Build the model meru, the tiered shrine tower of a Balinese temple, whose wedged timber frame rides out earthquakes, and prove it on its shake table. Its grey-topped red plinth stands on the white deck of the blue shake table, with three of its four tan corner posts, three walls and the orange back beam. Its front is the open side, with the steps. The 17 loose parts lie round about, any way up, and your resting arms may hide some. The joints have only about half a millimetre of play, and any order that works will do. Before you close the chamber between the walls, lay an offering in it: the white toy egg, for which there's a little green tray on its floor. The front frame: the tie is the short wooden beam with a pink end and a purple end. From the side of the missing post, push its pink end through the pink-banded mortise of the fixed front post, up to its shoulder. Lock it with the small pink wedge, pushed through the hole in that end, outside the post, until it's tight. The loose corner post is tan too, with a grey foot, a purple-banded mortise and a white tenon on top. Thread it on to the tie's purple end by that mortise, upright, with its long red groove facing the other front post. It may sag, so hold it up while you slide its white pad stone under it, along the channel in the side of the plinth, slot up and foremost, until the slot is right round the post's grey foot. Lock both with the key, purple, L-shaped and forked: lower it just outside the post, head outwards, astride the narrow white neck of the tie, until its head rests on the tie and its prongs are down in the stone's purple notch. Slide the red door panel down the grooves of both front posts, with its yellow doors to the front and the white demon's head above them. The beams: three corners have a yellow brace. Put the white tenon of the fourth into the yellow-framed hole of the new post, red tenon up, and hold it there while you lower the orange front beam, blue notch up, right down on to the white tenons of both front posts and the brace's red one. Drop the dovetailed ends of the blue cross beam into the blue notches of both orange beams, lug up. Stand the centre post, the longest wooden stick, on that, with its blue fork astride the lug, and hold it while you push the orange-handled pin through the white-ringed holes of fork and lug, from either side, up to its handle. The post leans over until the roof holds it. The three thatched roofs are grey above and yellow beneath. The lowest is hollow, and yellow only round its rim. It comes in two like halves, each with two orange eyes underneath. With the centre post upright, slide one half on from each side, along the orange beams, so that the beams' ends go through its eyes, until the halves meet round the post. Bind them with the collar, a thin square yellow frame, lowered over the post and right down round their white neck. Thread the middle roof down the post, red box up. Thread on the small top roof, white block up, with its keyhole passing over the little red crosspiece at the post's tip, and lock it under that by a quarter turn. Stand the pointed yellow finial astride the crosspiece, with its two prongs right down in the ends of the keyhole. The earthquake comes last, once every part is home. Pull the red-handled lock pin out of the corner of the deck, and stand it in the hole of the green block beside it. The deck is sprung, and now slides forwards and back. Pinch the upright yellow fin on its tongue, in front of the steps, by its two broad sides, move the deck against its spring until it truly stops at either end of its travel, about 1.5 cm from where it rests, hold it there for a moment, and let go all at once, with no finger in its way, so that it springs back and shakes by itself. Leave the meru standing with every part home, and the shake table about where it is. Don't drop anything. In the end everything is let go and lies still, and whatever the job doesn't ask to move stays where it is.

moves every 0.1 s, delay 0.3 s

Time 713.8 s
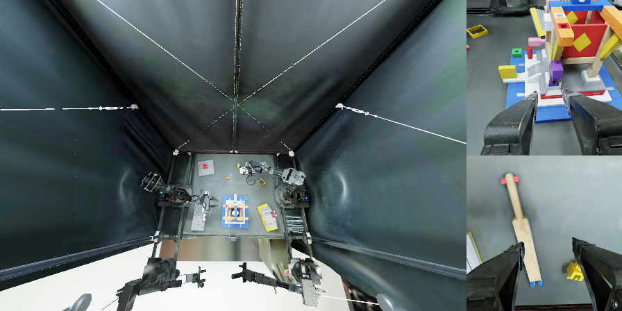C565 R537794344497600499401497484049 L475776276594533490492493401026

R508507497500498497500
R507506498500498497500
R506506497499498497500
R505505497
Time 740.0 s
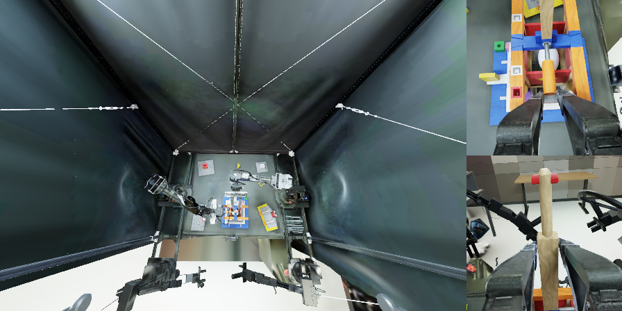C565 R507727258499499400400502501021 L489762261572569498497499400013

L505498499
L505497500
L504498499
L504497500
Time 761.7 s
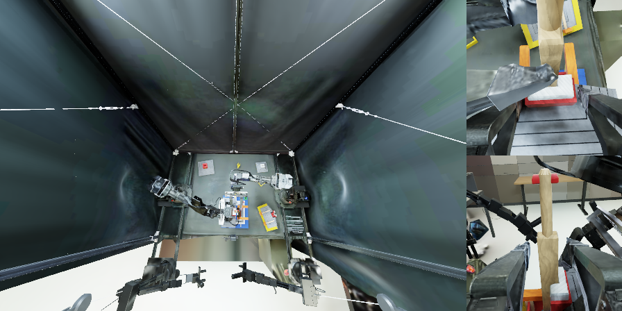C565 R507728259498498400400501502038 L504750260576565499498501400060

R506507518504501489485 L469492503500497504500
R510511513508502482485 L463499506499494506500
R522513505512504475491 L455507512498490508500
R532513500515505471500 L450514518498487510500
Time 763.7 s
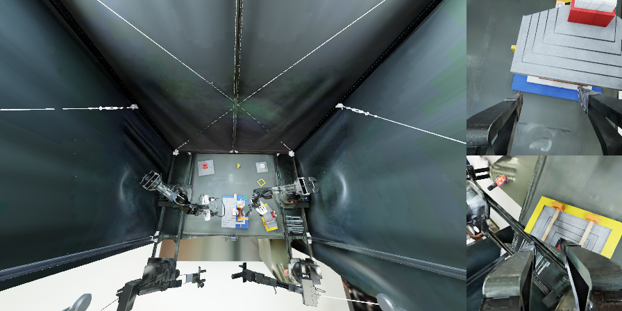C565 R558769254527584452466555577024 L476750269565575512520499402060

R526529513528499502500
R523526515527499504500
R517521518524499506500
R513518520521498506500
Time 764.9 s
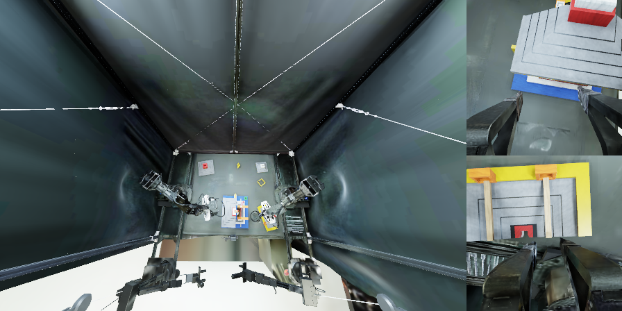C565 R572784262520598507468500595024 L476750269565575512520499402060

R502502501
R501502501
hold
hold
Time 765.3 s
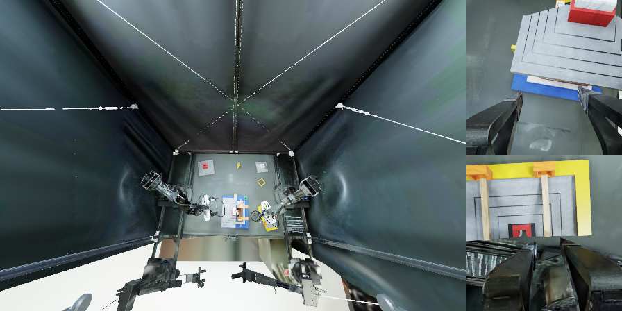C565 R573784263521598508467499594024 L476750269565575512520499402060

hold
hold
hold
R499503500500500501500
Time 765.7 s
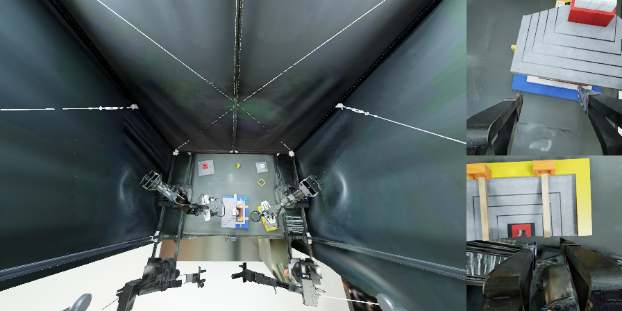C565 R573785263521597509467499594024 L476750269565575512520499402060

R498505499
R499510499
R500513500
R502514500
R502513500
R502510500
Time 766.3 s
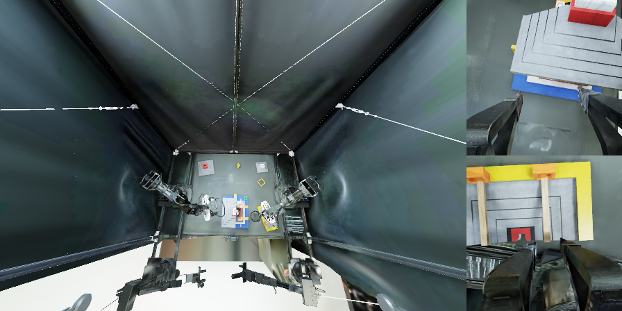C565 R573788263521597509467499594024 L476750269565575512520499402060

R502508500
R503508501
R504508501
R503506500
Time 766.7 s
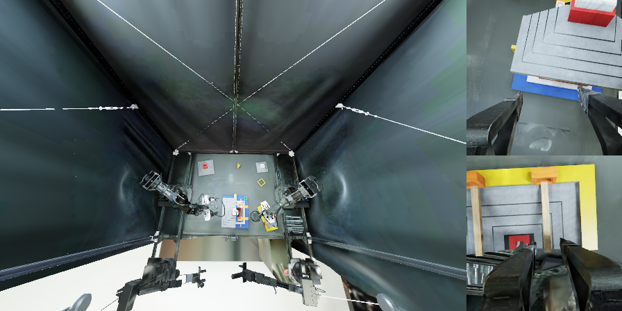C565 R573792263520598509467499595024 L476750269565575512520499402060

R502505500500499499500
R503505500
R503504501
R502502500
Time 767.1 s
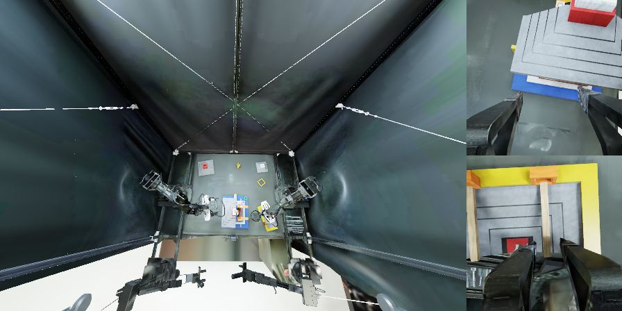C565 R574794264521597509467498595024 L476750269565575512520499402060

hold
hold
hold
hold
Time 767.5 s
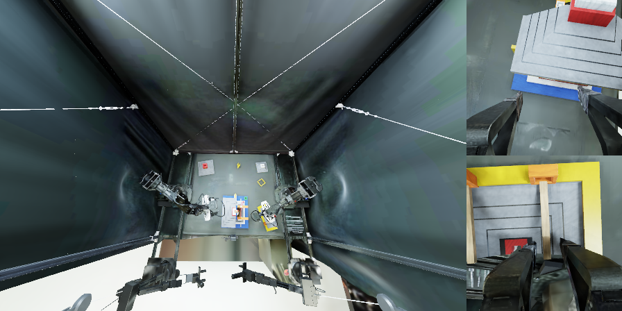C565 R575795264521597509467498594024 L476750269565575512520499402060

R501501499500500500476
R501501499500500500476
R501500500500500500489
R500500500500500499493
R500500500500500500493
R500500500500500500493
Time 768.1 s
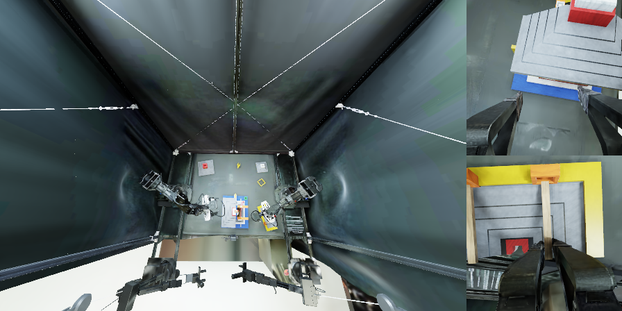C565 R575795264521597509467498594007 L476750269565575512520499402060

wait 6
R504491503502501498493
R507482505503501496493
R499471510504502498493
R488462514504503502493
R477458525507507506493
R471458536510510507493
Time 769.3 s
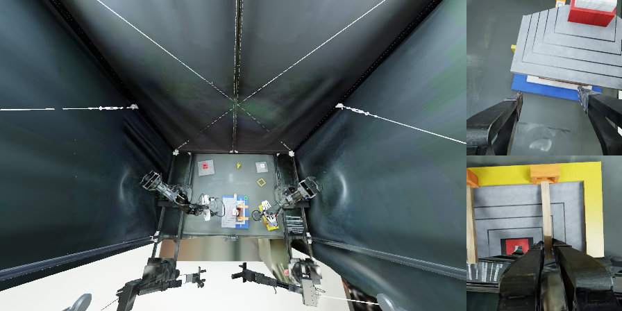C565 R578791266526596513466497594007 L476750269565575512520499402060

R470457544513512508493
R472455548515512508493
R471454551515513510493
R469454552515514513493
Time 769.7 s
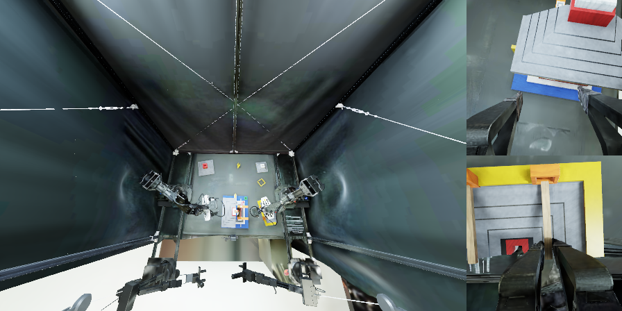C565 R570779276524595522474484595007 L476750269565575512520499402060

R462458554515513518493
R456463556515512521493
R453466559515510522493
R453469563516509521493 L500501502
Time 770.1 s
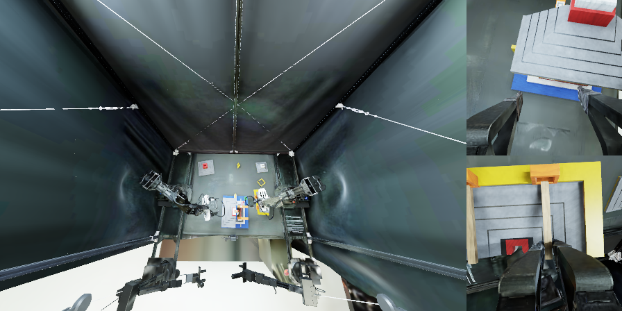C565 R560766293517592536489465593007 L476750269565575512520499402060

R450471559516507522493 L499501510505503503463
R448472553515505523493 L497501518509506506463
R439477536510503525493 L492500531514511510476
R431483523506501526493 L489498537516516512494
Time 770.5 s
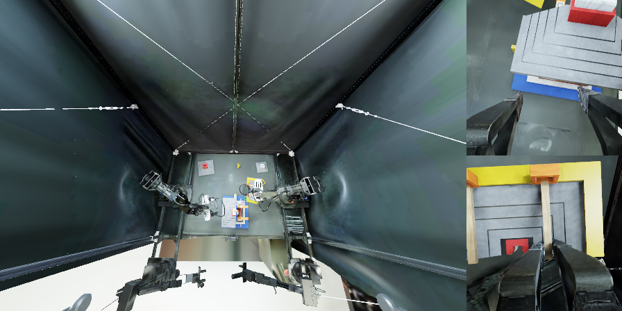C565 R544757312500586551508449586007 L476750269565575512518501402047

R428490510502500526493 L490496539516519512500
R428493504500499526493 L491495537515521511500
R433495501499499523493 L502499534512518509500
R439494501498499521493 L512503534511515506500
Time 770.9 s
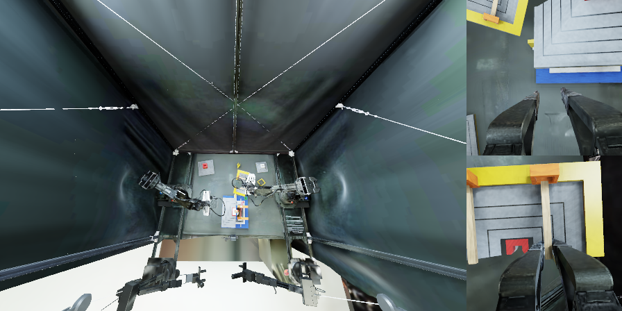C565 R522755319478579557523448582007 L473751281556581516496523403023

R452495503499500516493 L521509532509510505500
R462493505499501513493 L525512529508507505500
R477490506500502509493 L521512523505504504500
R488487507500502507493 L517510517504503503500
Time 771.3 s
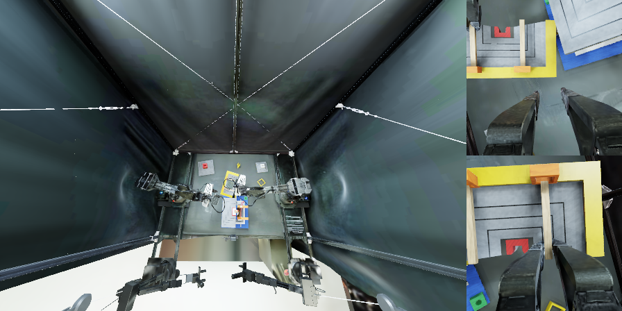C565 R502758317461575553531456584007 L474752294551584518472536411023

R494484507501502506493 L511504509
R496484508501502505493 L507500503
R496485507501501505493 L505497501
R496485507501501505493 L504497500
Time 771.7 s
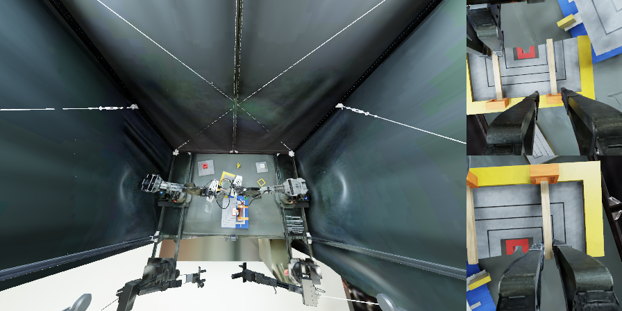C565 R497760316458574553533458585007 L479757301547586522465540415023

R497487506500501504493 L504496500
R498489503500501503493 L504496500
R500492502 L502498501
R500495500 L501498501
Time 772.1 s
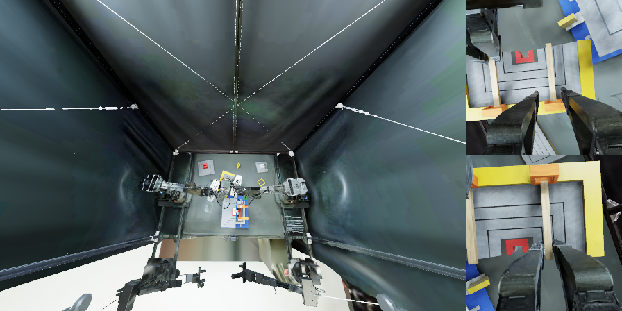C565 R496758318457572554534458584007 L480757301547585521465541416023

R500495500
R501498500
hold
hold
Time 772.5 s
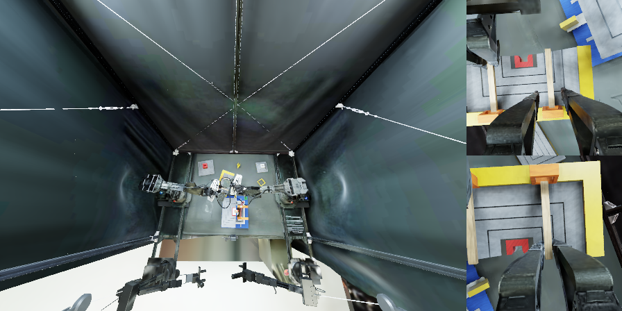C565 R496757318456572554535459584007 L480756301548585521466541415023

hold
hold
L502501500
L504502500499500499500
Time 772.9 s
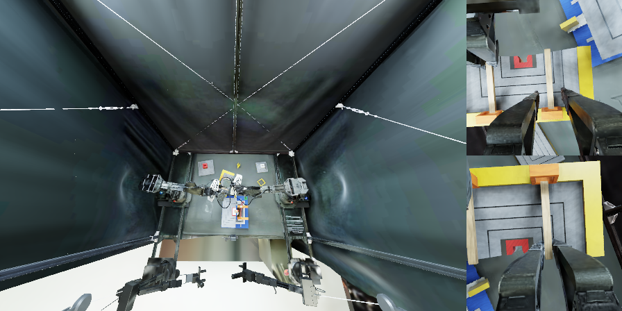C565 R496756318456572554535459584007 L481756301548585521466541415023

L505505501
L506507502
L505510501
L505511501500500500500
L504512502
L503514502
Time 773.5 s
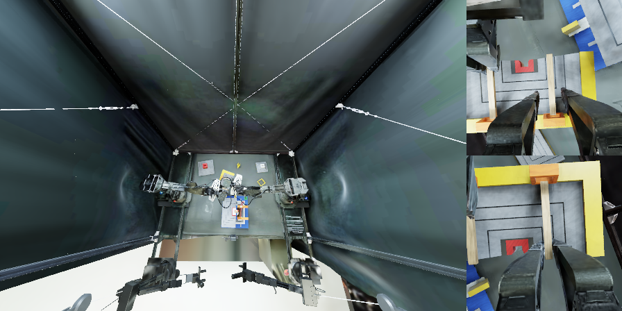C565 R496756318456572554535459584007 L483758301549585521466540415023

L501515504500499501500
L501515503
L499513502
L499512502
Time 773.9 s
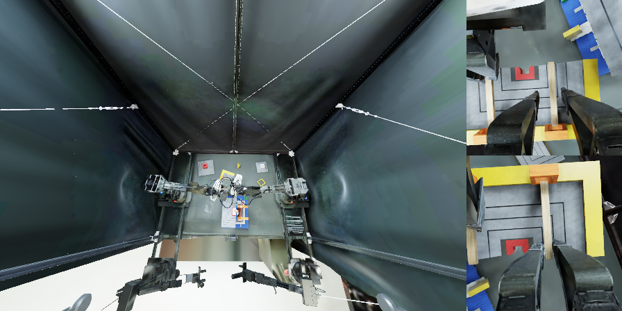C565 R496756318456572554535459584007 L485760302550584520466541415023

L499512501
L499511502
L498510502
L497511502
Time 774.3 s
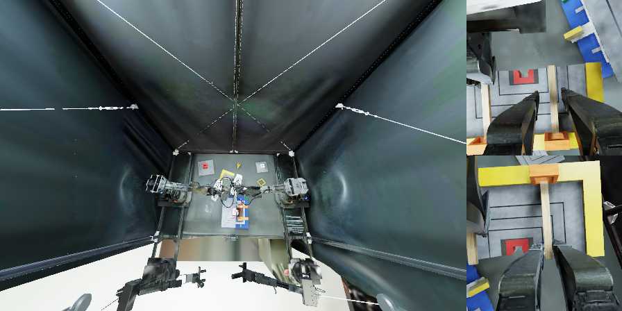C565 R496756318456572554535459584007 L487763302550584520466541415023

L496510501
L496508501
L496507501
L496506500
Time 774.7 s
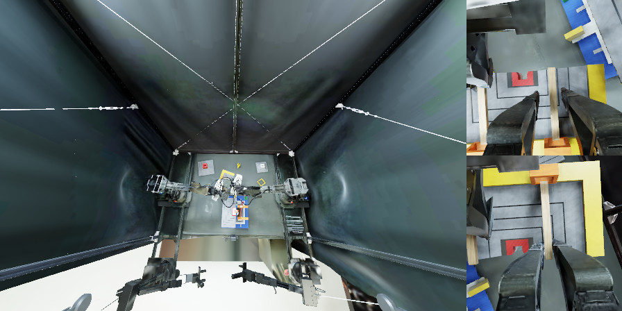C565 R496756318456572554535459584007 L487764303550584520466541415023

L496506500
L496506501
L497504501500499502477
L498502500499499501477
L498501500500499501490
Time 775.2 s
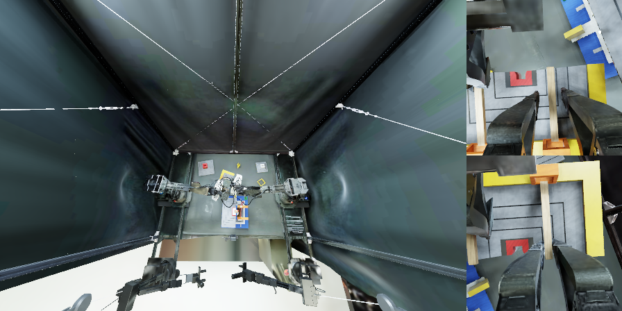C565 R496756318456572554535459584007 L487765303550584520467540415023

L498501500500499501493
L499501500500499501493
L499501500500500500493
hold
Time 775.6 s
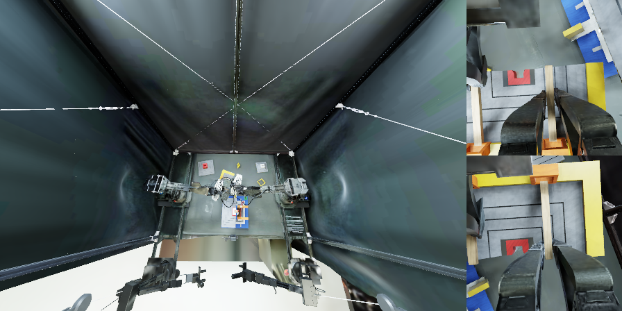C565 R496756318456572554535459584007 L487766303549585521467540415008

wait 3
R500501500500500500514
R500499500500500500512
R500499500500500500509
L502497499
L502497499
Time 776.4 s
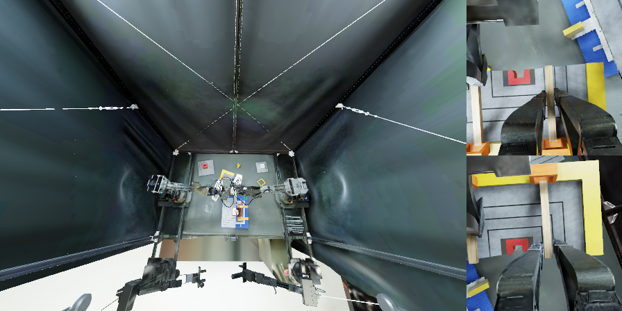C565 R496756318456572554536459584017 L486767303548585521467540414008

L502497500
L502498499
L502497500
R501500499 L501498500
R502500498 L501498500
R504497496
R507493493500500499500 L500498501
R510489489 L496503504497496501493
R511485485 L491507508495491502493
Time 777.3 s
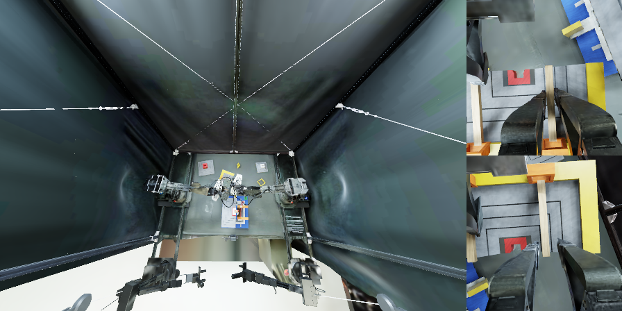C565 R497756319456572554536459584018 L486767303549585521467540414008

R512483487501500499540 L480516513491484503493
R513483491502500499540 L471523515487478504493
R515485500503501498532 L469526514484474504493
R516485507505502498513 L471524512482472502493
